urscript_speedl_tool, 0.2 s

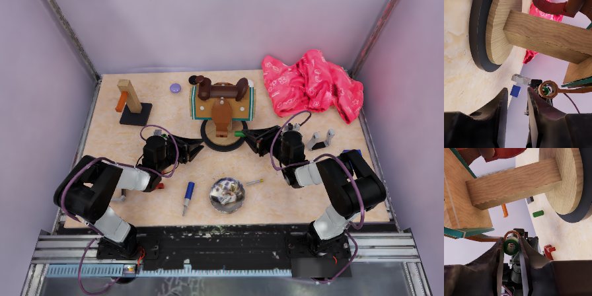R 61 821 515, -59 20 78, -1 97 -26, 19. L -107 859 499, 56 35 75, 11 -93 35, 21. Camera 951, -3 87 49, 100 3 0

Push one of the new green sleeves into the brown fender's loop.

speedl(in_tool([0.000, 0.000, 0.000, 0.00, 0.00, 0.00]), a=5) # right
rq_move(234) # right
speedl(in_tool([-0.005, 0.018, 0.017, -0.05, 0.01, 0.03]), a=5) # left
rq_move(196) # left
